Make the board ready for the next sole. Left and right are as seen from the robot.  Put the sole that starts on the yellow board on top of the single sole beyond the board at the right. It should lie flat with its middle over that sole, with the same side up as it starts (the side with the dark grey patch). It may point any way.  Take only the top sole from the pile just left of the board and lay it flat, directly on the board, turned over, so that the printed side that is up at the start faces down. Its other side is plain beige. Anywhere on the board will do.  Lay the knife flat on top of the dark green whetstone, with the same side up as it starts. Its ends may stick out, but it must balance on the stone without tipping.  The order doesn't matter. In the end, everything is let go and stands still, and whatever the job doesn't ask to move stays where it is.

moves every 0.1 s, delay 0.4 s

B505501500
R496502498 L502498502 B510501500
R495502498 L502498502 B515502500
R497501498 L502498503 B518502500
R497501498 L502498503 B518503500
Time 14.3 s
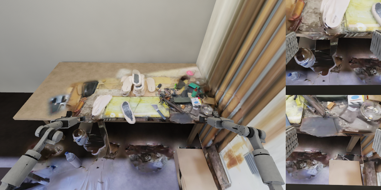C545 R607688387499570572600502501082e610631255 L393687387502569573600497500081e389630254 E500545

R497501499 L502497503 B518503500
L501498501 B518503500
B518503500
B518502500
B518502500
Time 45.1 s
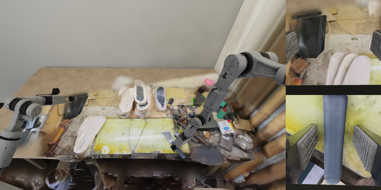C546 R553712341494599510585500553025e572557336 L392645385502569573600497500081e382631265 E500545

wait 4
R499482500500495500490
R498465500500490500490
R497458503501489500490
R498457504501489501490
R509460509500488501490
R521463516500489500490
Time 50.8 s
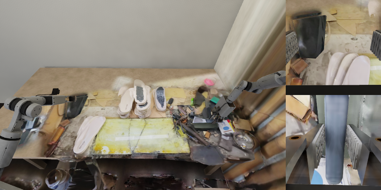C546 R619701382488599500502500600025e631563333 L392645385502569573600497500081e382631265 E500545

R500504500
R500504500
R499504500
R500504500
R500504500
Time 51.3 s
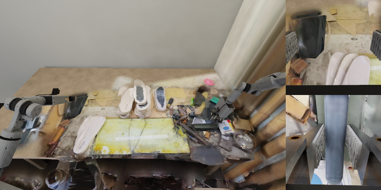C546 R619703383489599500501500600025e629565333 L392645385502569573600497500081e382631265 E500545

R500504500e494502501
R500504500e494502501
R501504499
R500504500
R500504500
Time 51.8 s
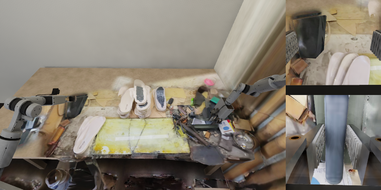C546 R618705383488599500502500600025e627568333 L392645385502569573600497500081e382631265 E500545

R500504499
R500504500
R500504500
R500504500
R500500500
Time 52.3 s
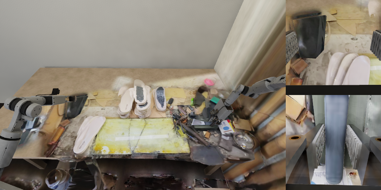C546 R619707383489599500501500600025e625570333 L392645385502569573600497500081e382631265 E500545

R500500500
R500500500
R500498499
R500498499
hold
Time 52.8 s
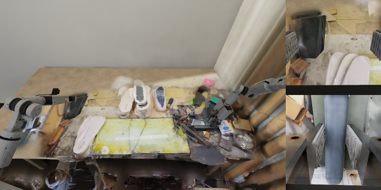C546 R619708383488599500501500600025e625572332 L392645385502569573600497500081e382631265 E500545

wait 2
R500499500500500500529
R500499500500500500529
R500499500500500500527
R500499500500500500510
R500484501
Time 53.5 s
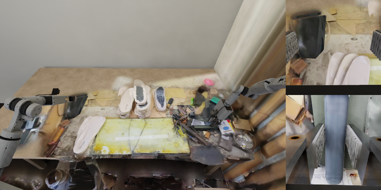C546 R619708383488599500501500600026e625571333 L392645385502569573600497500081e382631265 E500545

R500469501
R500461498501500500527
R501460492500500500527
R501461479500500500521
R502463471501500500505
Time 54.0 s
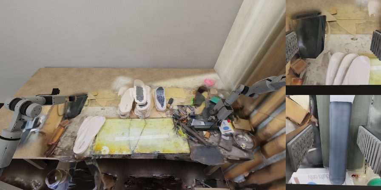C546 R618702382487599499501501600053e628563333 L392645385502569573600497500081e382631265 E500545

R501463465
R501464466
R501478480
R501493495
hold
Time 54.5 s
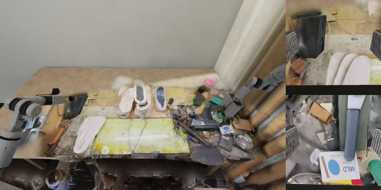C546 R618683370488599500501500600080e636540333 L392645385502569573600497500081e382631265 E500545

hold
hold
L501501500e500500499
L504504500500502500500e499500496
L509509500501504500500e498501491
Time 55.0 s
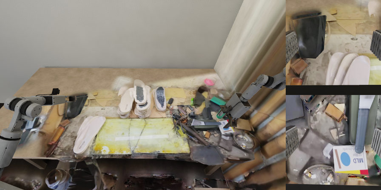C546 R619677365488599500501500600080e640531330 L392645385502569573600497500081e382631264 E500545

L512514500502506500500e497501487
L515519498502508500500e496501483
L518523496502509500500e495501480
L521526493502509500500e495500477
L523529490503510499500e494500474
L524531487503510498500e494499471
L522534482503509498500e494498469
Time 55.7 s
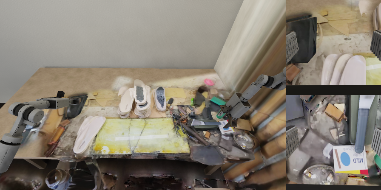C546 R619677365488599500501500600080e640531330 L400652385511565575599497488081e380631258 E500545

L522533478504509497500e494497466
L519534474505508497500e494495464
L515532471505506496500e494494464
L512531468505504496500e495492464
L507528466505502496500e496491464
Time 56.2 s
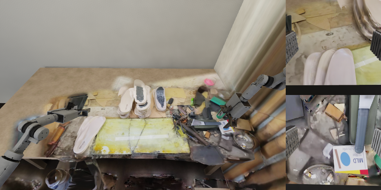C546 R619677365488599500501500600080e640531330 L413667379528558576595495469081e377630244 E500545

L502527463505501497500e496489465
L496524462506499497500e497488465
L492522460505498498500e498487466
L487519460504496499500e498486468
L484516461505495499500e499486470
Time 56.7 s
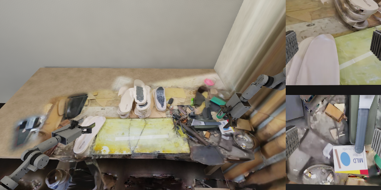C546 R619677365488599500501500600080e640531330 L419681363537546580592493461081e374626226 E500545

L481515461505494500500e499486473
L480513462504494502500e500486475
L479509465503494502500e500487477
L481507468502495502500e500488480
L482506471502495502500e500489484
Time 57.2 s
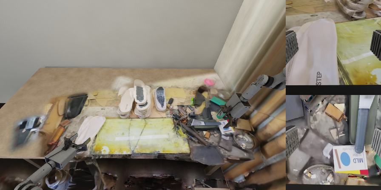C546 R619677365488599500501500600080e640531330 L412689344532536588594495467081e373620210 E500545

L485504477502495502500e500491487
L489504483501497501500e501494491
L494502490e501496495
L498501496e500498498
hold
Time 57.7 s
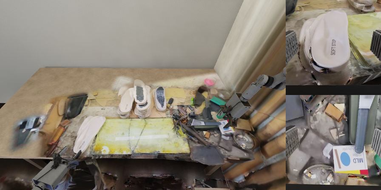C546 R619677365488599500501500600080e640531330 L402692329522532592597500477081e373615201 E500545

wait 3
L501510505507499499500
L503521511514499497500
L507527514515501497500
L507524516515501498500
L506516511509501499500
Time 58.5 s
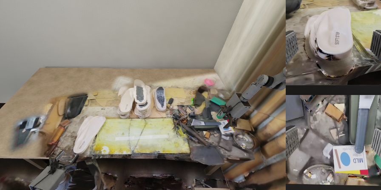C546 R619677365488599500501500600080e640531330 L399694326519527594598501480081e375616204 E500545

L508510513505501499500
L505508513505500499500
L505508513505500499500
L506504511504501499500e535512544
L507502512
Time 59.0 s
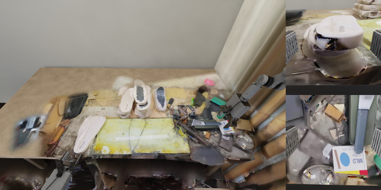C546 R619677365488599500501500600080e640531330 L401704331521506598598501479081e385629229 E500545

L503503508
L501502506
L501502506
L501501506
L501501506
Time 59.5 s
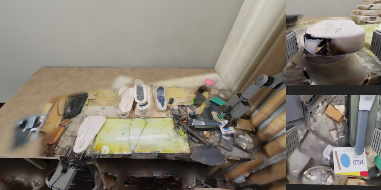C546 R618677365488599500501500600080e640530330 L403706337521501598598501479081e397633246 E500545

L500501506
L500501504
L499501502
hold
hold
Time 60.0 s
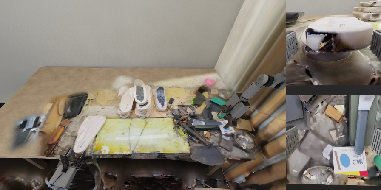C546 R618677365488599500501500600080e640530330 L403706339521501598598501479081e398634249 E500545

hold
hold
hold
Le500500496
Le500500495
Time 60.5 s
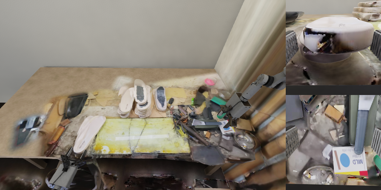C546 R618677365488599500501500600080e640530330 L403707339521501598598500479081e398634250 E500545

hold
hold
hold
hold
Le502499496
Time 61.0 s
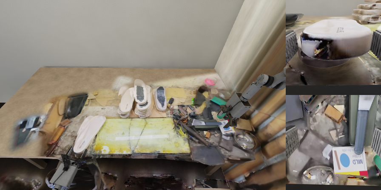C546 R618677365488599500501500600080e640530330 L404706340521501598598500479081e398634250 E500545

Le502499496
hold
hold
hold
hold
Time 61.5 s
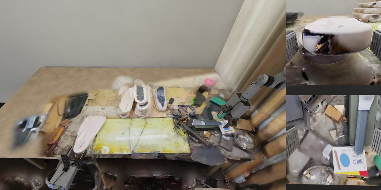C546 R618677365488599500501500600080e640530330 L404706340521500598598500479081e398634250 E500545

hold
L501501500500500500460
L500501500500500500460
L500501500500500500460
L500500500500500500460e498500492
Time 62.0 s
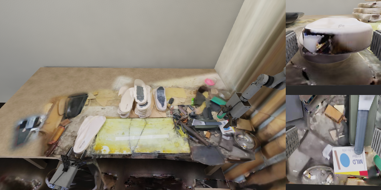C546 R618677365488599500501500600080e640530330 L404706339521501598598500479081e397634250 E500545

L500500500500500500460e498500491
L499500499500499500460
hold
hold
hold
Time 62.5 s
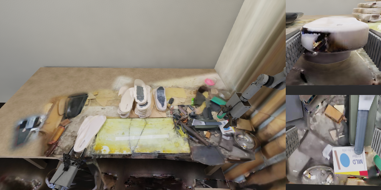C546 R618677365488599500501500600080e640530330 L404706341521500598598500479067e397634249 E500545

hold
hold
hold
hold
hold
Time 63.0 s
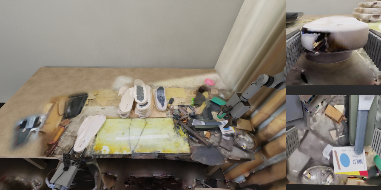C546 R618677365488599500501500600080e640530330 L404706340521501598598500479067e397634249 E500545

hold
L501491500
L502481500
L511476494499500493490
L521479495498498486490
L527480496498497484490
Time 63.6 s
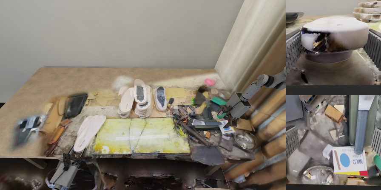C546 R618677365488599500501500600080e640530330 L405705342520501598598500480067e396633244 E500545

L530483497497498483490
L529482497497498482490e505494480
L529482497497497483490e504494482
L521490497496500476490
L506497499495500468490
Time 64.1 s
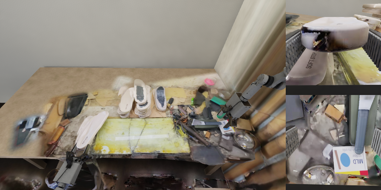C546 R618677365488599500501500600080e640530330 L415694340518501598596478482067e395630223 E500545

L501500500494500462490
L501500500494500457490e482501508
L502500500494500454490e480501511
L503500500493501452490
L502500499493501451490
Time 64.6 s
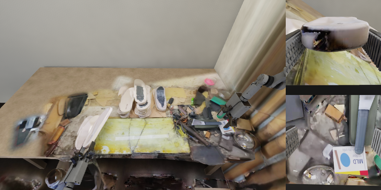C546 R618677365488599500501500600080e640530330 L422690339515501599571430490067e394628219 E500545

L501500500493501452490
L501500500493501454490
L501500500494500455490e486501512
L501500500494500461490e487501513
L503500501495501466490
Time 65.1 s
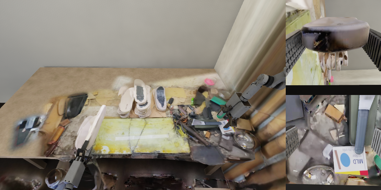C546 R618677365488599500501500600080e640530330 L422691338515502599486401504067e387628222 E500545

L509504500497500474490
L518509499498500482490
L522511500498500484490
L521511500498500483490e517507517
L521511500498500483490e518506518
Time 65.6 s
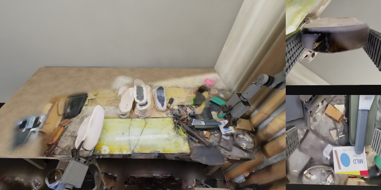C546 R618677365488599500501500600080e640530330 L422691338514501599426433511067e384629227 E500545

L523510500498500484490
L523510500498500484490
L522510500498500483490
L519511500498500484490
L516510500498500487490
